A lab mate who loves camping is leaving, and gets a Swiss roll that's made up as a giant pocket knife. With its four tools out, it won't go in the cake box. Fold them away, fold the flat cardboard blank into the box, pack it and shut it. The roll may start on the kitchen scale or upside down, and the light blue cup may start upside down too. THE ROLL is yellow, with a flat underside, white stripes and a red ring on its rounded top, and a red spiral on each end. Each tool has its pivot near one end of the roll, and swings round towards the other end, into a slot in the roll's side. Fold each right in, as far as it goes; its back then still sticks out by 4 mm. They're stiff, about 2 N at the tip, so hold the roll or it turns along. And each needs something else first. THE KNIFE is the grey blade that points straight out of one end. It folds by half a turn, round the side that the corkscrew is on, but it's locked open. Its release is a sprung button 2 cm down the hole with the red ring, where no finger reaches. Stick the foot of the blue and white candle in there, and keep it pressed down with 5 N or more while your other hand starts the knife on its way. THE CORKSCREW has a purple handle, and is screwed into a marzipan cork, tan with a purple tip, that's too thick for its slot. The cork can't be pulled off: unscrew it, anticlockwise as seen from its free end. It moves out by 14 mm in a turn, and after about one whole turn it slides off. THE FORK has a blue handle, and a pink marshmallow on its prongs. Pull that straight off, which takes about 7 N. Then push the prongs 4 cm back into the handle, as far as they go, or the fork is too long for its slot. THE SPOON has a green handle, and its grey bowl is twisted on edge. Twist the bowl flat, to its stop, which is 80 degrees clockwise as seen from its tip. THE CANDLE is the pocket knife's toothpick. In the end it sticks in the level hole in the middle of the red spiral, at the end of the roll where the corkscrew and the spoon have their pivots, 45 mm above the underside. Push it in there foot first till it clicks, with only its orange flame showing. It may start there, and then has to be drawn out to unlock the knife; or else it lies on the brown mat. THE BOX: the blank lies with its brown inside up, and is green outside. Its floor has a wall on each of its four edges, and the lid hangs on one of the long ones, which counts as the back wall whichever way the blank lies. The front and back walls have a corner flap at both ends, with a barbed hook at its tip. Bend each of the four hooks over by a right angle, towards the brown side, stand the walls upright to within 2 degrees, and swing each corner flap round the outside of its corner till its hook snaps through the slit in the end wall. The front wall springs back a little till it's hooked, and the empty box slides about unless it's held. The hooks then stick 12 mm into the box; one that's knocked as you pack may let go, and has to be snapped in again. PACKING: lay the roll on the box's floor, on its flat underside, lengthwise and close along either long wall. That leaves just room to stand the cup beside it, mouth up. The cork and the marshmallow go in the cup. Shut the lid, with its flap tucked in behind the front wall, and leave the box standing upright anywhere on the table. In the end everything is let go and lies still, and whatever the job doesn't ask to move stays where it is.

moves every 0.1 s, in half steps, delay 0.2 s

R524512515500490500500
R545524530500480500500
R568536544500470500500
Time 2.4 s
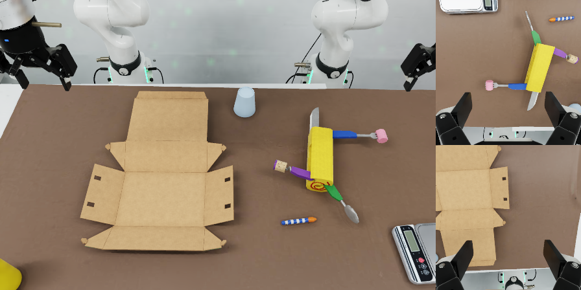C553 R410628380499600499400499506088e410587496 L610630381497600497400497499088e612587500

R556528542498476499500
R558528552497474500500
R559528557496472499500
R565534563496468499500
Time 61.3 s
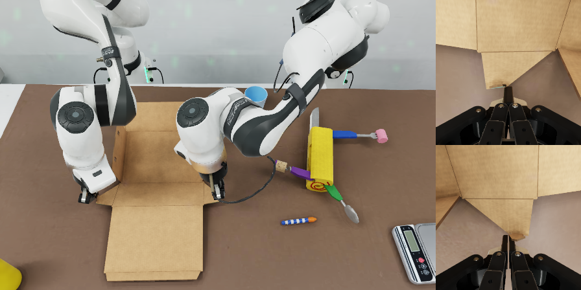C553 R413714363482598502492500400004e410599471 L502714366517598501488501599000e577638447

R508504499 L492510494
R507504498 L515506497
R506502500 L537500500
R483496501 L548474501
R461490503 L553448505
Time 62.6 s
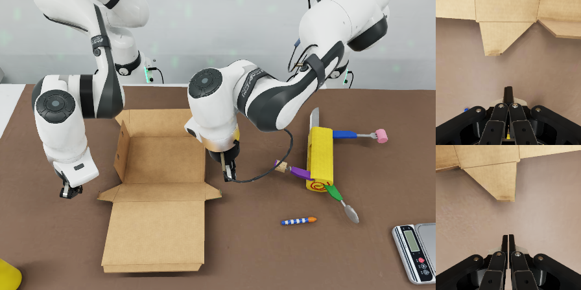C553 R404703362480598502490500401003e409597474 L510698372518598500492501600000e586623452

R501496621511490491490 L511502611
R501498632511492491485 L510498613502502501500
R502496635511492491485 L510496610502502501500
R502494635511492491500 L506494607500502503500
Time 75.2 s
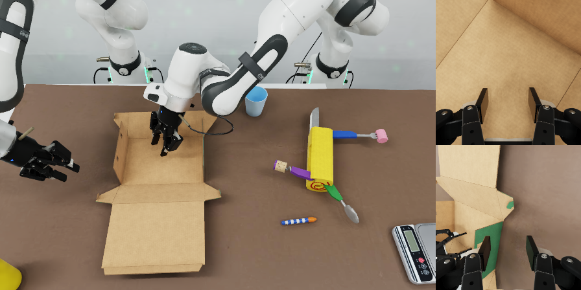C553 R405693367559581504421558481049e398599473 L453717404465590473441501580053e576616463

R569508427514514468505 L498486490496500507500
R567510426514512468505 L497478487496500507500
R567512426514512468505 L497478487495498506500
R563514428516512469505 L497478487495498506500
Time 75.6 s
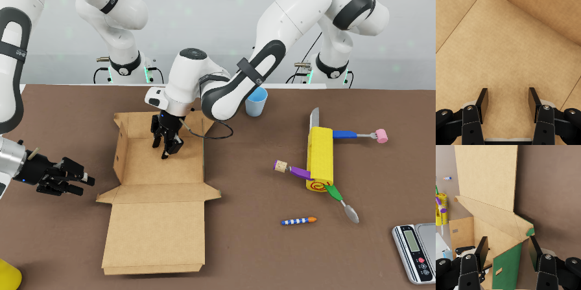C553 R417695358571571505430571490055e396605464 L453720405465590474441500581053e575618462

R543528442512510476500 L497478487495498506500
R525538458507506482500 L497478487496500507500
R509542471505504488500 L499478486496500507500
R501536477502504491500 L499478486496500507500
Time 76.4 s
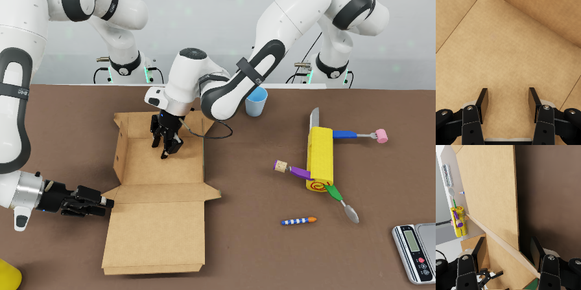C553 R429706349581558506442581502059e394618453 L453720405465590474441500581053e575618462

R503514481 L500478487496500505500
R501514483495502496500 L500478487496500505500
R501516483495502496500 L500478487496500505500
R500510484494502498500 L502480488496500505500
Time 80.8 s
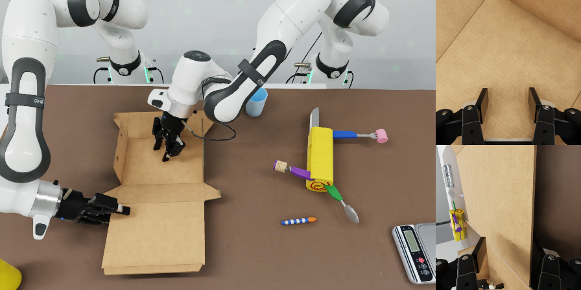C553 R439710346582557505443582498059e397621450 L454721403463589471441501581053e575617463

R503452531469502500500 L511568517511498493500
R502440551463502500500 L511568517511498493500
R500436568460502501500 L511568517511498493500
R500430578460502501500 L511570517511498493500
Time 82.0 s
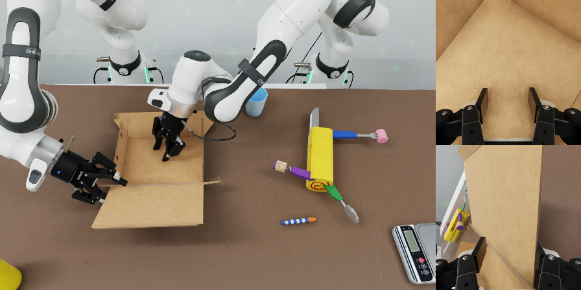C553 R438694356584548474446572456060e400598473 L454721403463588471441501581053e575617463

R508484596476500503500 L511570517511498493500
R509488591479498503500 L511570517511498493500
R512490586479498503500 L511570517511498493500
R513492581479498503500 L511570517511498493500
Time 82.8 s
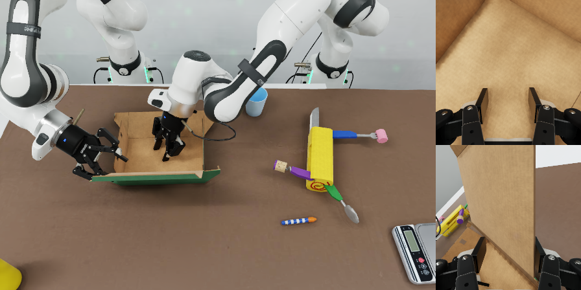C553 R437690369583538460444555438060e403591487 L454721403463589472441501581053e575617463

R516494568490496499500 L510568516511498493500
R516496568490496499500 L510568516511498493500
R516496565493496499500 L510568516511498493500
R515496560 L510568516511498493500
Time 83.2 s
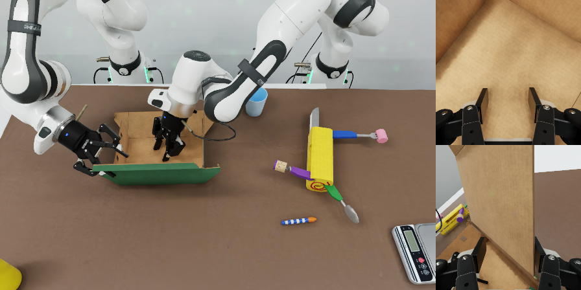C553 R437690372583536457444550434060e404590489 L454721403463589472441501581053e575617463

R516496555 L510568516511498493500
R516496550 L510568516511498493500
R516498550 L510568516511498493500
R516498550 L510568516511498493500
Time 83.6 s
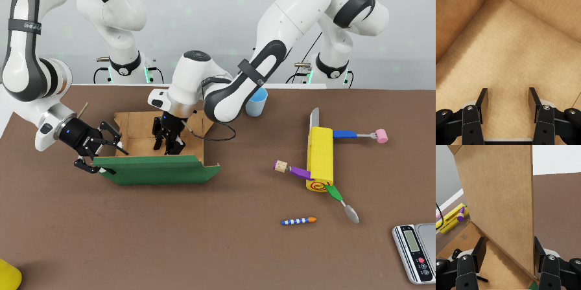C553 R436689373583534456444548433060e404589491 L454721403463589472441501581053e575617463

R516496550 L510568516511498493500
R516496550 L510568516511498493500
R516496550 L510568516511498493500
R515498554 L510568516511498493500
R515498560 L510568516511498493500
R515498563 L510568516511498493500
R515498560 L510568516511498493500
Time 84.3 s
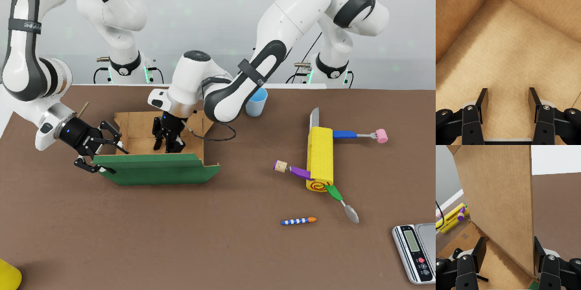C553 R436689374583534456444548432060e404589491 L454721403463589472441501581053e575617463

R517500554 L511568515509498492500
R520502551 L513568516509498492500
R520502548 L514570514509498492500
R521504546504496498500 L514570514509498492500
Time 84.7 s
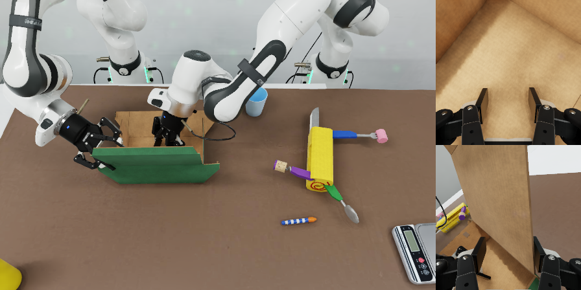C553 R436689376583534455444548432060e405588494 L454721403463588472441501581053e575617463

R521504546504494498500 L514570514509496492500
R521504546504494498500 L514570514509496492500
R522504545504494498500 L514570512509498492500
R522504545504494498500 L514570512509498492500
R522504545504494498500 L514570512509498492500
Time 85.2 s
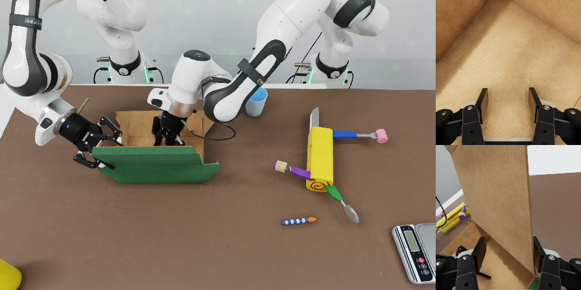C553 R436689377583534455444548433060e405588494 L454721404463588472441501581053e575617463

R513504532511496499500 L514570512509498492500
R503504521517498499500 L514570512509498492500
R492504509524498499500 L514570512509498492500
R483504499528498500500 L514570512509498492500
R459504496524498502505 L514570512509498492500
R437506494519498503505 L514568512509498492500
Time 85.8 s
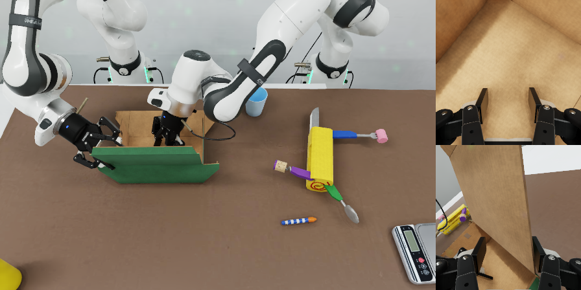C553 R435688376583535456444552436060e405588494 L454721404463588472441501581053e575617463

R419510497514496502505 L514568512509498492500
R409514499512496502500 L514568512509498492500
R435518503510494516500 L514568512509498492500
R468520507509492533500 L514568512509498492500
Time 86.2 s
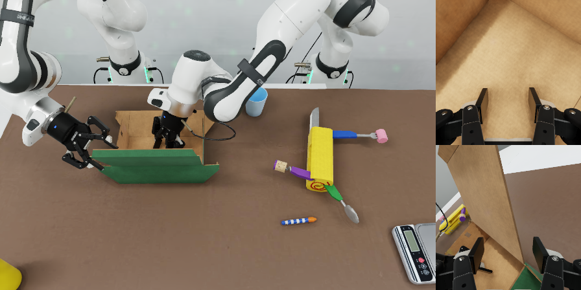C553 R427687376582538457443555439065e404588494 L454721404463588472441501581053e575617463

R498516512508492546506 L514568512509498492500
R514510512508492556506 L514568512509498492500
R520502517505494559509 L514568512509498492500
R518496523505494559500 L514568512509498492500
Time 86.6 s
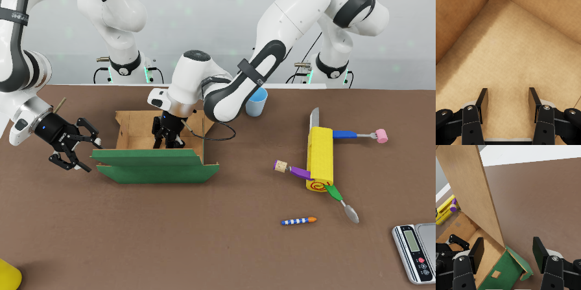C553 R421690375578548459438548438067e403588494 L454721404463588472441501581053e575617463

R512498529505494559506 L514568512509498492500
R507502535505494559500 L514568512509498492500
R504504535505494559506 L514568512509498492500
R504504532505494559500 L514568512509498492500
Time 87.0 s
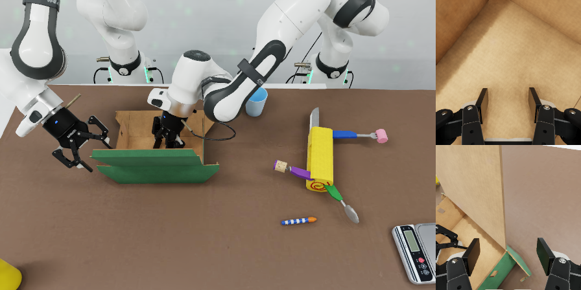C553 R424689375563568463429530436075e409586500 L454721404463588472441501581053e575617463

R506504531505494559500 L514568512509498492500
R504502529506492558500 L514568512509498492500
R504500527506492558500 L514568512509498492500
R502498525506492558500 L514568512509498492500
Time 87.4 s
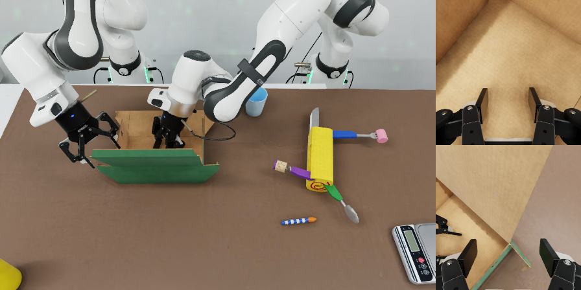C553 R426690378544584467427512433080e413586505 L454721404463588472441501581053e575617463

R499498523506492558506 L514568512509498492500
R499498520506490558506 L514568512509498492500
R494518508504492551507 L514568512509498492500
R493538496502494544500 L514568512509498492500
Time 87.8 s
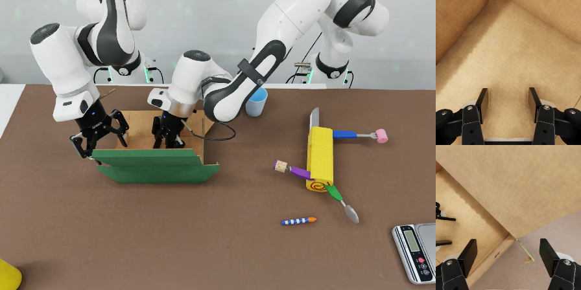C553 R429691381521594474430496428082e416586507 L454721404463588472441501581053e575617463

R489554485501496530500 L514568512509498492500
R490564478499498517500 L514568512509498492500
R489566473499500507500 L514568512509498492500
R488558474 L514568512509498492500
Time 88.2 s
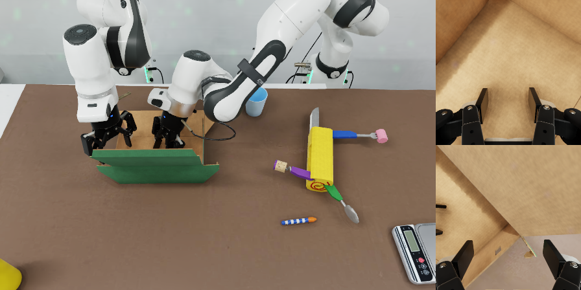C553 R430695382503597477435484425087e417586506 L454721404463588472441501581053e575617463

R491548479 L514568512509498492500
R494536485 L514568512509498492500
R499526489496500505500 L514568512509498492500
R499522492495500506500 L514568512509498492500
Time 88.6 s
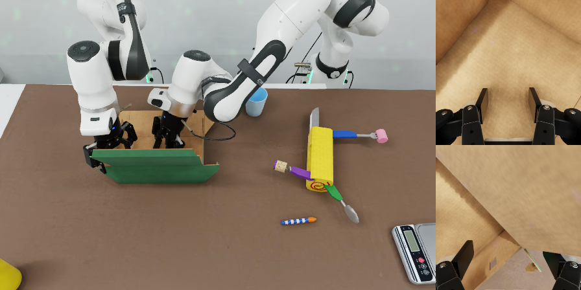C553 R428704381503597478435485425087e415587500 L454721404463588472441501581053e575617463

R498520493495500506500 L514568512509498492500
R498522496495500506500 L514568512509498492500
R498522496496500505500 L514568512509498492500
R498518496 L514568512509498492500
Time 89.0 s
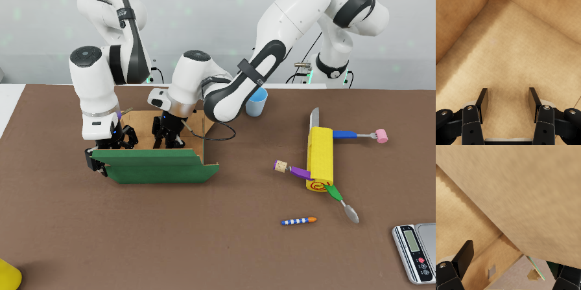C553 R429706380502597478435484425087e414587497 L454721404463588472441501581053e575617463

R498512493 L514568512509498492500
R498508493496500505500 L514568512509498492500
R496506492496500505500 L514568512509498492500
R496506492496500505500 L514568512509498492500
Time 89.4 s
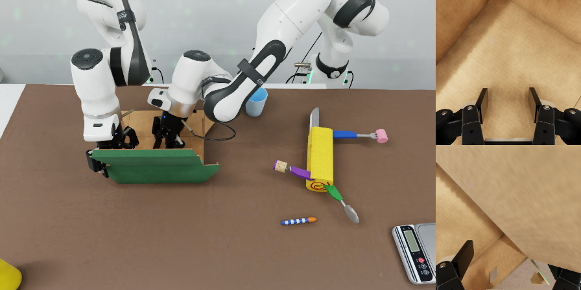C553 R429708381502597478435485425087e413587496 L454721404463588472441501581053e575617463

R496506492496500505500 L514568512509498492500
R496506492496500505500 L514568512509498492500
R496506492496500505500 L514568512509498492500
R498506493 L514568512509498492500
R500504497 L514568512509498492500
L514568512509498492500
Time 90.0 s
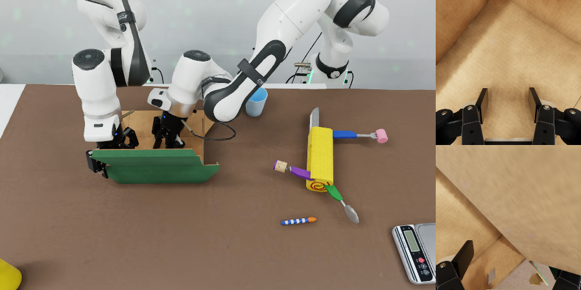C553 R428709380501597477435483425087e413588496 L454721404463588472441501581053e575617463

L514568512509498492500
L514568512509498492500
L514568512509498492500
L514568512509498492500
L514568512509498492500
L514568512509498492500
L514568512509498492500
L514568512509498492500
L514568512509498492500
L514568512509498492500
R494498510500512497500 L514568512509498492500
R491498516500522494500 L514568512509498492500
R490498518498520496500 L514568512509498492500
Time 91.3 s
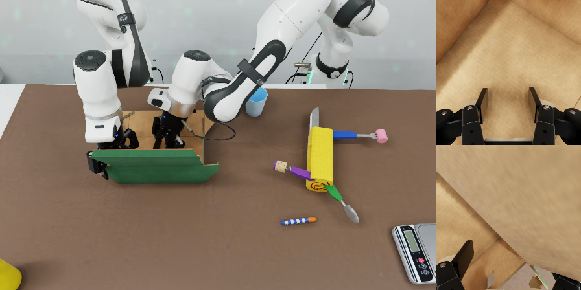C553 R428709380501597476435482426087e413588495 L454721404463588472441501581053e575617463

R495494519502526494495 L514568512509498492500
R499490517504532493495 L514568512509498492500
R501486514505540491490 L514568512509498492500
R503486515508542491495 L514568512509498492500
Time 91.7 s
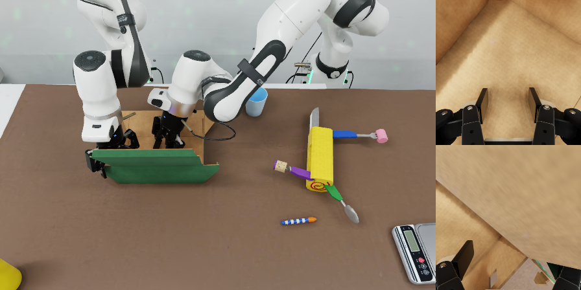C553 R427710381500597476427484433084e413588496 L454721404463588472441501581053e575617463

R503484515509544489487 L514568512509498492500
R504484514512544489492 L514568512509498492500
R505482509512544489484 L514568512509498492500
R508482506512544489491 L514568512509498492500
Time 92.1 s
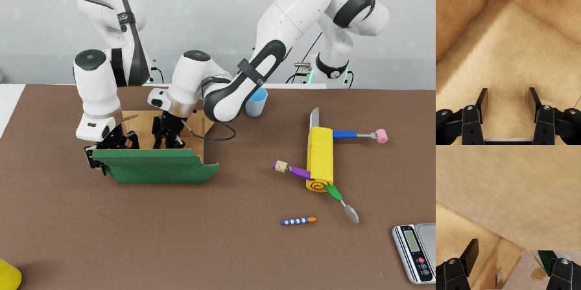C553 R427710382499597478414488450073e413587496 L454721404463588472441501581053e575617463

R509482505510544488482 L514568512509498492500
R509484505510544488489 L514568512509498492500
R510486503512546486480 L514568512509498492500
R512486505513546488489 L514568512509498492500
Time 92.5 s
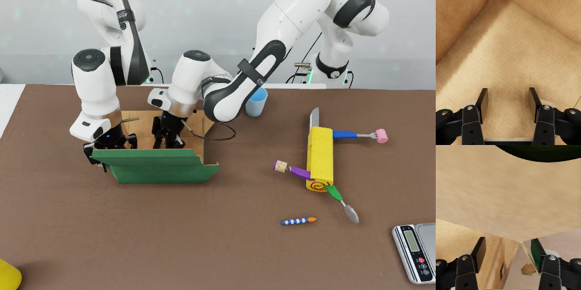C553 R426708383498598481405492470056e413587497 L454721404463588472441501581053e575617463

R510488503512538489485 L514568512509498492500
R512490502509532489494 L514568512509498492500
R510492501506520490494 L514568512509498492500
R510492501506514490500 L514568512509498492500
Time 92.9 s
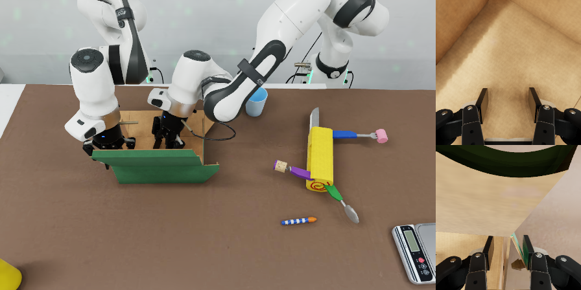C553 R425707383497599485401496491038e413587497 L454721404463588472441501581053e575617463

R511494499505508491500 L514568512509498492500
R513494500506506492500 L514568512509498492500
R513494500506504492500 L514568512509498492500
R514494502506502492500 L514568512509498492500
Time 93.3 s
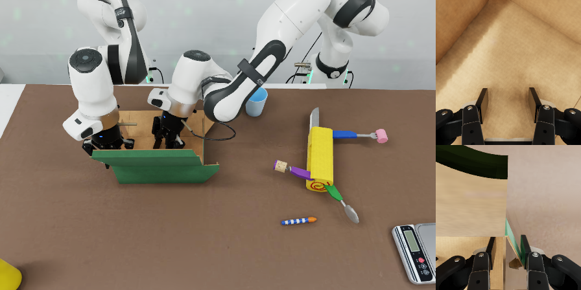C553 R425707383497599485400496497035e413587497 L454721404463588472441501581053e575617463

R514494499505502491500 L514568512509498492500
R514494499505502491500 L514568512509498492500
R516494500505502491500 L514568512509498492500
R516494500505502491500 L514568512509498492500
R514494499505502491500 L514568512509498492500
R514494499505502491500 L514568512509498492500
R516494500505502491500 L514568512509498492500
R514494499505502491500 L514568512509498492500
R516494500505502491500 L514568512509498492500
R516494500505502491500 L514568512509498492500
R514494499505502491500 L514568512509498492500
R514494499505502491500 L514568512509498492500
R514494499505502491500 L514568512509498492500
R516494500505502491500 L514568512509498492500
R516494500505502491500 L514568512509498492500
R514494499505500494500 L514568512509498492500
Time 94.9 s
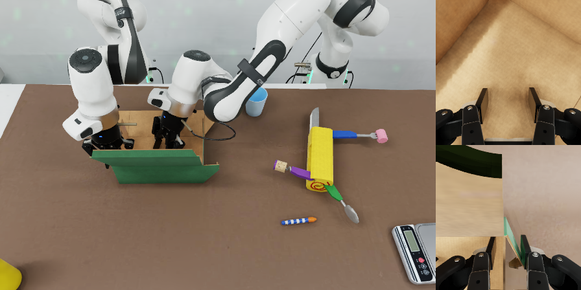C553 R425707384497599486400497498035e413587497 L454721404463588472441501581053e575617463

R514494499505500494500 L514568512509498492500
R514494499505500494500 L514568512509498492500
R513496497504500493500 L514568512509498492500
R513496497504500493500 L514568512509498492500
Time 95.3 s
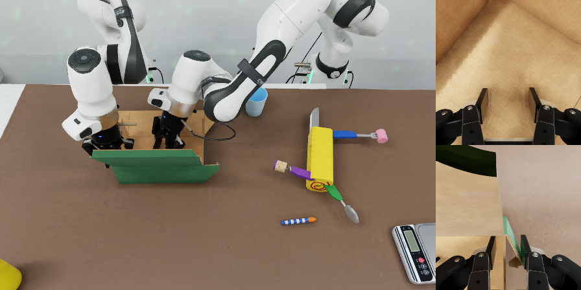C553 R425707384497599486400497499035e413587497 L454721404463588472441501581053e575617463

R514496499504500493500 L514568512509498492500
R514498499502498494466 L514568512509498492500
R514498499502498494466 L514568512509498492500
R514498499502498494466 L514568512509498492500
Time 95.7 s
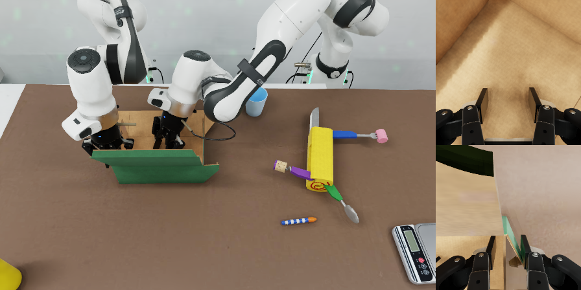C553 R425707384498599487400497499034e413587497 L454721404463588472441501581053e575617463

R513498497502498494482 L514568512509498492500
R510498498502498494494 L512568513509498492500
R510498498502498494494 L514568512509498492500
R510498498502498494494 L514568512509498492500
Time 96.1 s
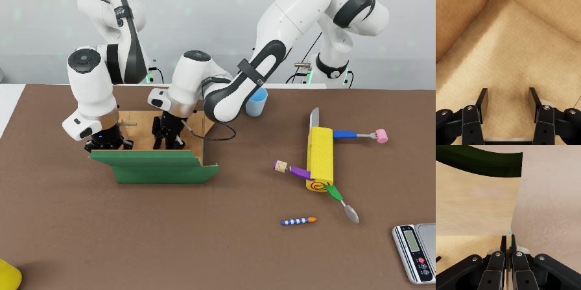C553 R425707384498599487400498499006e413587497 L454721404463588472441501581053e575617463

R510498498502498494494 L514568512509498492500
R510498498502498494494 L514568512509498492500
R510498498 L512568513509498492500
R510498498 L512568513509498492500
R510498498 L514568512509498492500
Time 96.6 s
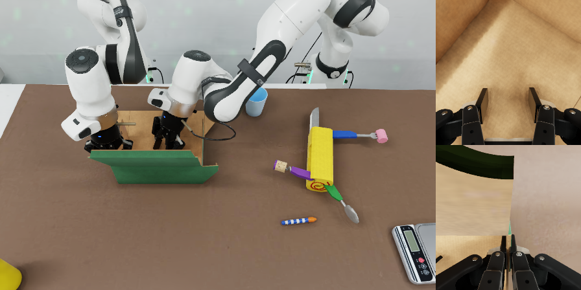C553 R425707384499599487400499499006e413587497 L454721404463588472441501581053e575617463

R510498498 L514568512509498492500
R510498498 L514568512509498492500
R510498498 L514568512509498492500
R510498498 L509548511508498494500
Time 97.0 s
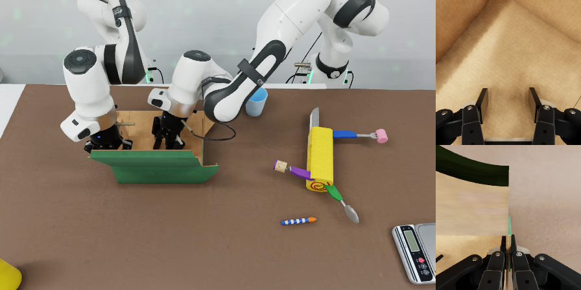C553 R425707384500599488400500499006e413587496 L454721404463588472441501581053e575617463

R508498499 L506528508505500497500
R508498499 L502510507503500497500
R504498501 L499490504500500500500
L515470504
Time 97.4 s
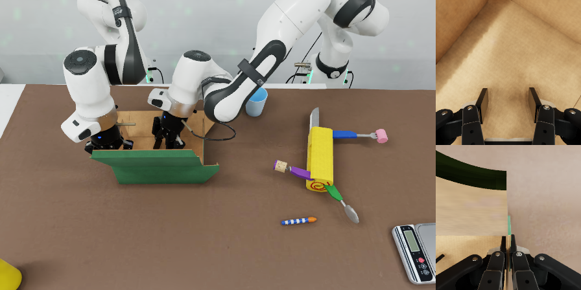C553 R426706383501599488400500498006e413588496 L454721403463588472441501581053e575617463

R492500501 L527450505
R486502501 L546430507
R483504501 L560418509
R483504501 L561432512
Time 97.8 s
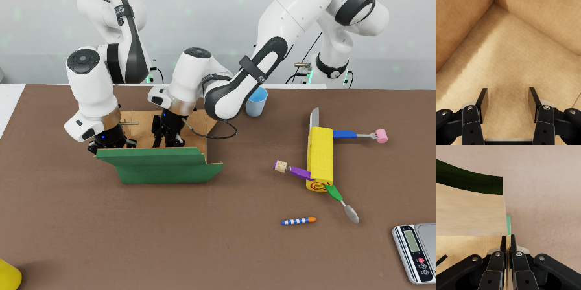C553 R429706383502599488400501497006e413588496 L455717403462588470441502580053e576615464

R483504501 L565432516504502495500
R483504501 L565434518505502494500
R485504503 L559438520507502495500
R487504503 L561432520505502494500
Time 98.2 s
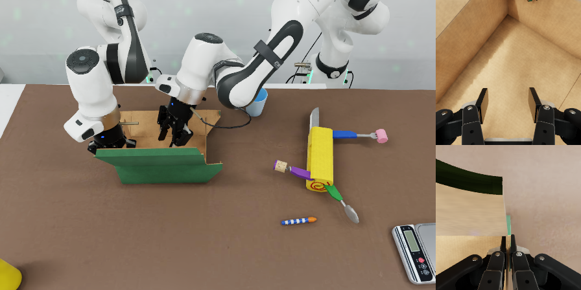C553 R428706383501599488400501497006e413588496 L461705402461587469440502580053e583607468

R492504504 L564428517505502494500
R495504503 L561432517505502494500
R496504505 L565454492504496483514
R496504505 L565478466503490471514
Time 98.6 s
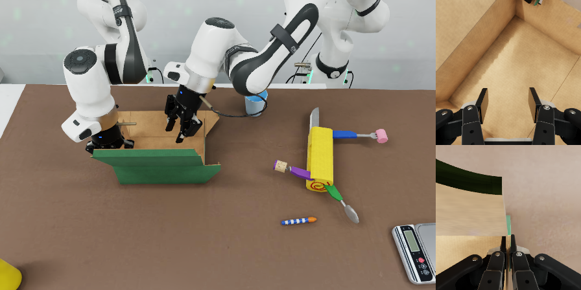C553 R427706383501599488400501498006e413588496 L468694402461587470440501580053e589601474

R497504503 L554496457503488469513
R497502503 L546500442501486467514
L541502430501484464512
L531506432501484467512
